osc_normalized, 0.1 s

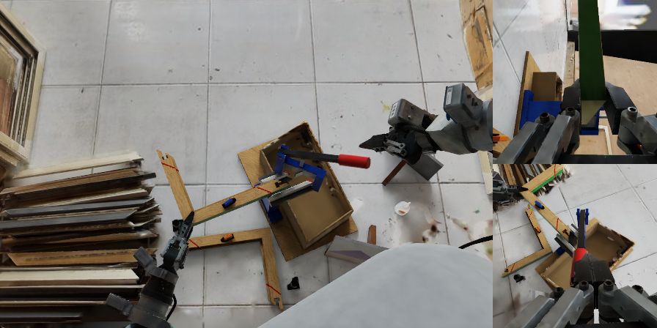R 313 -344 358, 48 45 -76, 67 -74 -1, 0. L 414 -12 142, 63 -78 0, 0 -1 100, 20. Camera 105 27 1190, 32 -18 -93, -50 -87 0

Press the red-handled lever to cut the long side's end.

[0.000, -0.025, -0.003, -0.011, -0.009, -0.019, 1.00, 0.000, 0.000, 0.000, 0.000, 0.000, 0.000, 1.00]
